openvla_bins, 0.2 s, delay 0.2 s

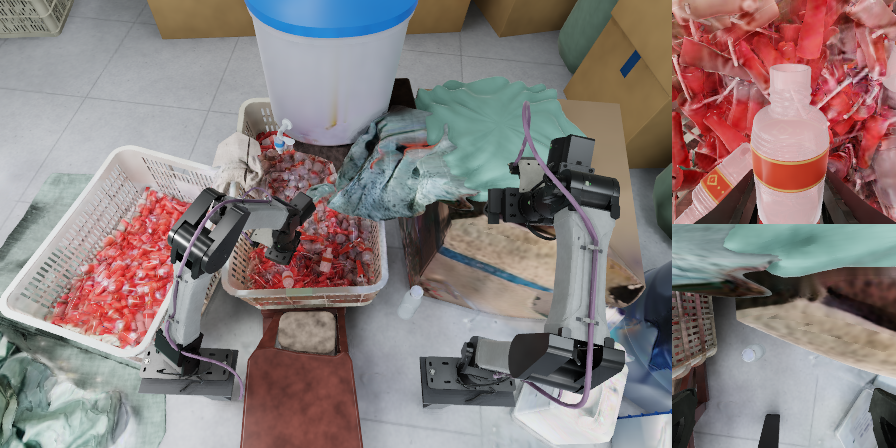R 361 -28 807, -3 7 100, 100 3 3, 90. L -150 94 1108, -11 48 87, 36 -80 48, 29. Camera 1324, 2 -50 -86

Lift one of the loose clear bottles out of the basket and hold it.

128 128 128 128 128 128 255 135 127 120 139 152 141 0
